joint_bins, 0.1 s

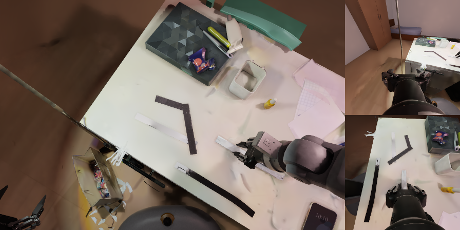R joints 40 39 -127 108 79 -16 -2, 391 -238 15, 21 29 -93, 83 -56 1, 24. L joints 130 -70 -73 -135 -28 31 30, 297 343 155, 77 -21 -60, -27 -96 -1, 102. Camera 303 -30 890, 23 -1 -97, -5 -100 0

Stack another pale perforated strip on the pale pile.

128 128 128 128 129 128 129 92 128 128 128 128 128 128 128 255
